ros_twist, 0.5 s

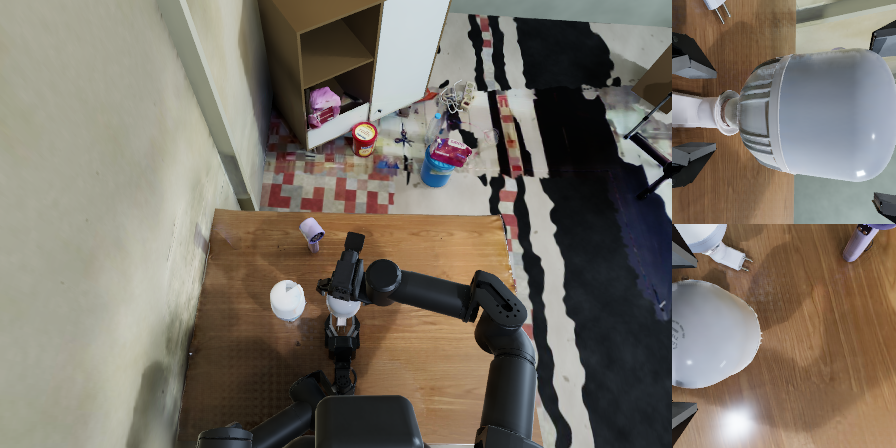R 412 19 157, 0 0 -100, -22 -97 1, 106. L 387 22 28, 96 1 -28, 1 -100 0, 61. Camera 74 48 1305, 44 0 -90, 2 -100 1

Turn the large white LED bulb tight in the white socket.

right_twist: {linear: {x: -0.007, y: -0.016, z: 0.073}, angular: {x: 0.19, y: -0.08, z: 0.00}}
right_gripper: {position: 0.107}
left_twist: {linear: {x: -0.036, y: -0.002, z: 0.019}, angular: {x: 0.00, y: 0.00, z: 0.00}}
left_gripper: {position: 0.062}
